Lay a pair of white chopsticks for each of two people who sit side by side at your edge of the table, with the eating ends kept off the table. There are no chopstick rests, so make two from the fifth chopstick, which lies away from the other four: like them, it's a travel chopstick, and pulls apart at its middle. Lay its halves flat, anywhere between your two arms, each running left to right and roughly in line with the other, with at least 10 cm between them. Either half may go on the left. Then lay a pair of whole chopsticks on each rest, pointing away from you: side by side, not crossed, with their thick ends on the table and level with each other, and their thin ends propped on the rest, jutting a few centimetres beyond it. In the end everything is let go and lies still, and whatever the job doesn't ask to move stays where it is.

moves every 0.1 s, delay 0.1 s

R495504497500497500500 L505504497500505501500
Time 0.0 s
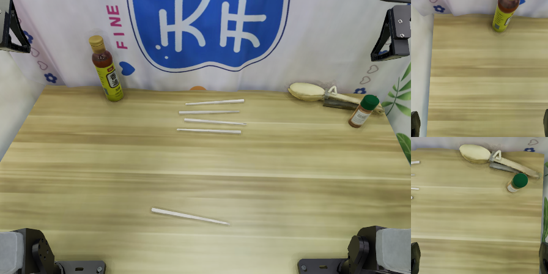C552 R582564341498588547600501502098 L421563339501587550600499500098

R489507493501494499500 L510509494501510501500
R474515484503485499489 L524520484502523501486
R461517476506477500489 L538524477506535500486
R449522468507470501484 L552530470507547499481
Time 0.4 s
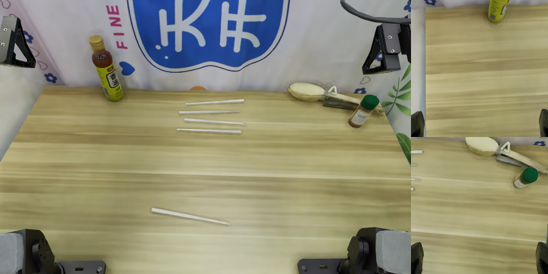C552 R578570338495589545600501510090 L423570336505588547600499490088

R443525466507466502489 L559533469508554497488
R441529465506464502485 L562536469508558496483
R441530465506464503489 L562537469508559495488
R442531465505464503485 L560539469509558494483
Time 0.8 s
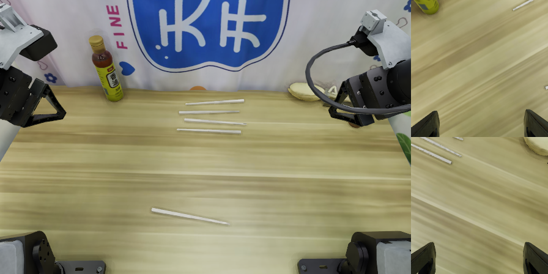C552 R560581326477587544590501544070 L439584325530587539583497444065

R443533465504465504489 L558540469509557493488
R445536465504467504485 L555544469508553492485
R447539465503469504490 L552546470507550492490
R451542465502472504487 L546550471506545492487
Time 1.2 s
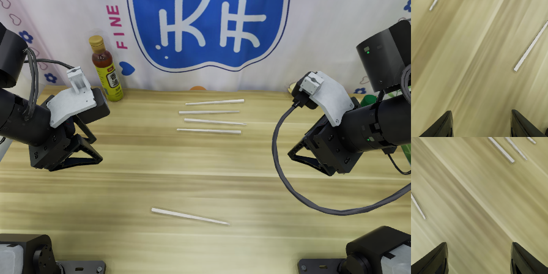C552 R540594315458584535564500577050 L455601315550584518539496408044

R455545467501475504491 L542553473504541492491
R460551470500478503489 L535555475501534493491
R464554472499480502493 L529553477500529493495
R471555476498483501492 L521538481500520494500
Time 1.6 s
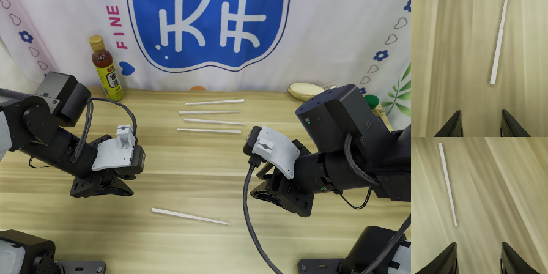C552 R523610304444580523536499593035 L467621308557582498499499400030

R476555478498485500494 L515525485499515494500
R483541482498489500495 L511509491500509494500
R489527485498491500500 L508502494500506495500
R493511492499495501500 L507497495500504495500
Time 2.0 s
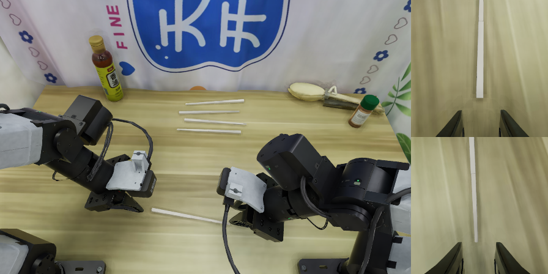C552 R516628299442581513522500598027 L471630305557581490486498401029

R495502495499496502500 L506497496500503495500
R496499496500497502500 L506497496500503495500
R496498497500497502500 L506497497500503496500
R496498497500498502500 L505497498500502496500
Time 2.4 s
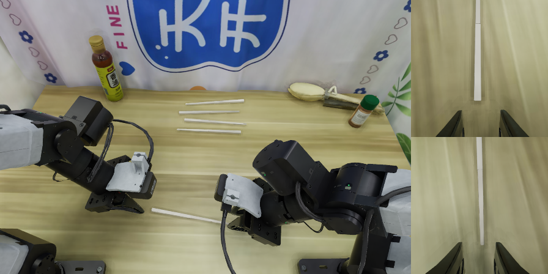C552 R515630298442581511520501598026 L471630304558580489484498401029

R496497497500498502500 L503498499
R497498498 L502499499
R498498499
R499499499
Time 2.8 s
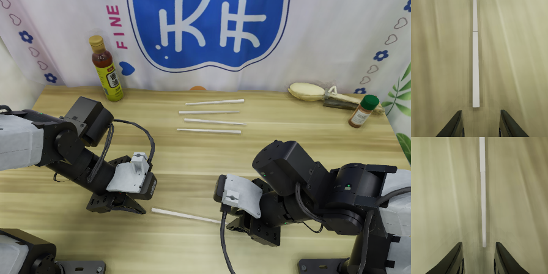C552 R515630297441580510519501598026 L472630304561579488482499402029

hold
hold
R495506502 L505507500
R490512504 L510513501
R489520504 L513519498498499502500
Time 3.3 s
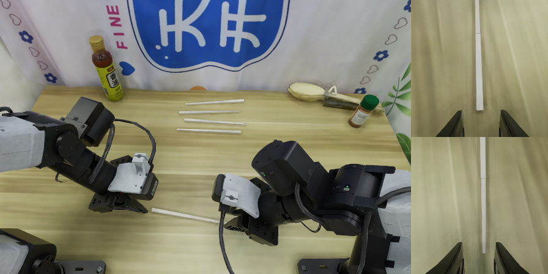C552 R513629297440579511518501598026 L473630305561578489481501402029

R491525503498501497500 L513522497496497503500
R493521503499501497500 L510520497495496503500
R495518503499502497500 L506518498495495504500
R498513504499503498500 L502513499496496504500
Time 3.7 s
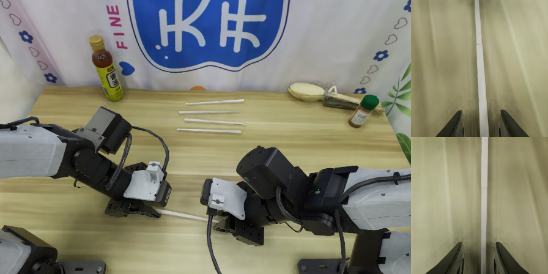C552 R508636299439579509515500599026 L479636304563577488479502402029

R500510504499503498500 L500510500497496504500
R502507503499503498500 L499507501498496504500
R504507502499503497500 L498505501499497504500
R505506502499503497500 L497505501499497504500
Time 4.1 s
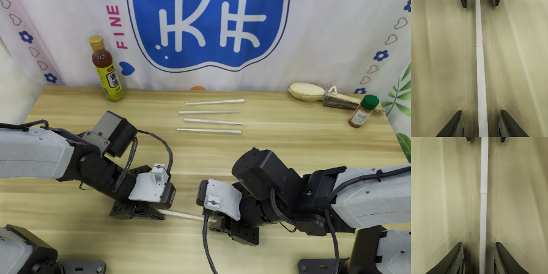C552 R506637299438578509515500599026 L481638304563577488480500402029

R505506502499503497500 L496505501499497504500
R505506502499503497500 L496505501499498504500
R505506502499503497500 L496505501499498504500
R505506502499503497500 L496505501500498504500
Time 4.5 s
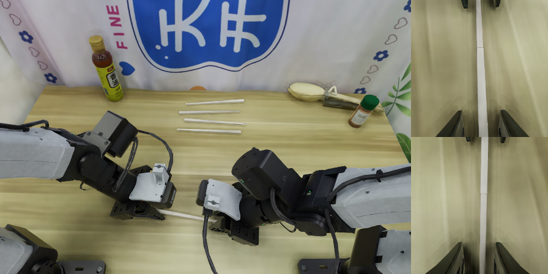C552 R506637299438578509515500599026 L481638304563577488481500402029

R505506501499503497500 L496505501500498504500
R505506501499502497500 L496504501500498503500
R505506501499502497500 L496504500500499503500
R504506501499502497500 L496504500500499503500
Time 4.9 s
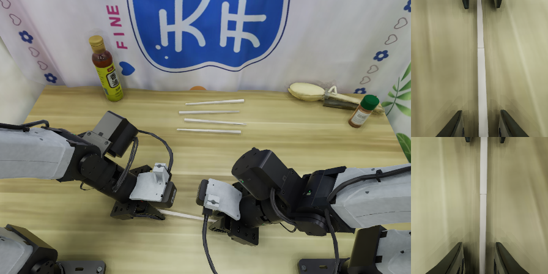C552 R506637299438578509515501599026 L481638304563577488482499402029

R504506501499502497500 L496504500500499503500
R505506501499502497500 L496504500500499503500
R505505501499502497500 L496504500500499503500
R503502502499502497500 L498502500
R500500502499502497500 L500500499
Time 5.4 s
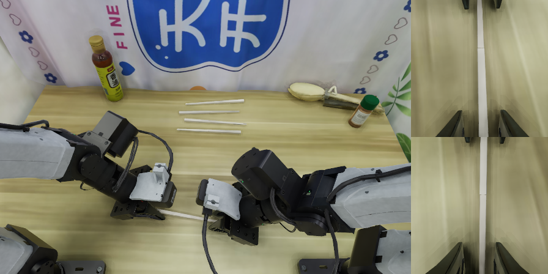C552 R506637299438578509515501599026 L481638304563577488482499402029

R500499503499502497474 L499500499500499503471
R500499503500502498474 L499500500500499502471
R500499502500502499493 L498500500500499502492
L498500501
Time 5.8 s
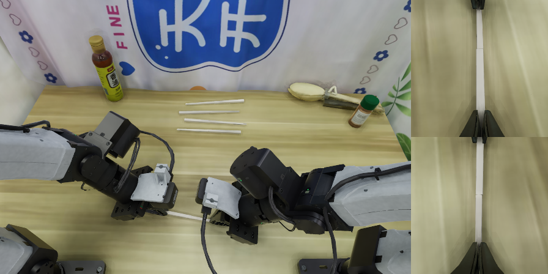C552 R506637300439579510517501599003 L481638303562578488482499402006

L498500502
L498500502
R503500500 L498500502
R505499499 L499500502
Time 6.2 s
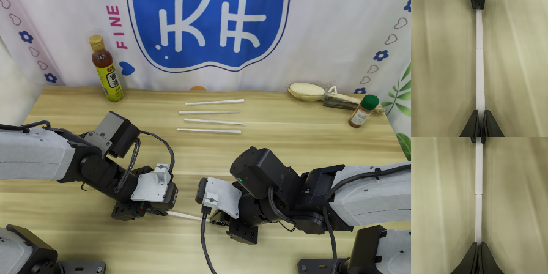C552 R506637300439579510517501598003 L481638303562578488482499402006

R510498499 L499500503
R514498498 L499500503
R519498497 L495499504
R522497497 L491499504
